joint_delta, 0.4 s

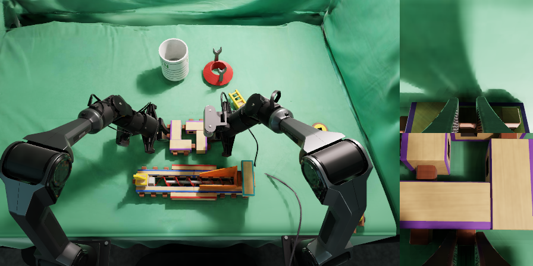R joints 21 116 -68 43 44 -101, 333 -54 20, 1 50 -87, 100 -2 0, 13. L joints -19 114 -66 -40 45 -77, 336 87 20, 0 -50 -86, 100 0 0, 13. Camera 0 0 851, 38 -2 -92, -2 -100 1

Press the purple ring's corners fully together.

R511510487503497513487 L501501503501496503487
